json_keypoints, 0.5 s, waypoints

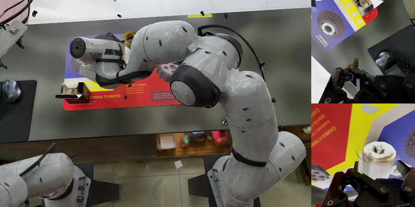R 523 128 48, 35 -22 -91, 52 85 -1, 88. L 427 455 283, 1 0 -100, -84 54 -1, 88. Camera -49 -32 1054, 33 -1 -94, -6 -100 -1
{"right": {"points": [480.8, 154.5, 156.9, 494.8, 82.3, 47.8, 550.8, 174.4, 47.3]}, "left": {"points": [425.5, 454.3, 403.4, 381.0, 483.6, 283.1, 472.1, 425.8, 283.7]}}

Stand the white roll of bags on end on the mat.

{"right": {"points": [482.8, 154.2, 140.9, 497.1, 82.2, 31.8, 553.1, 174.3, 31.6]}, "left": {"points": [425.4, 454.3, 403.5, 381.1, 483.8, 283.2, 471.9, 425.9, 283.8]}}
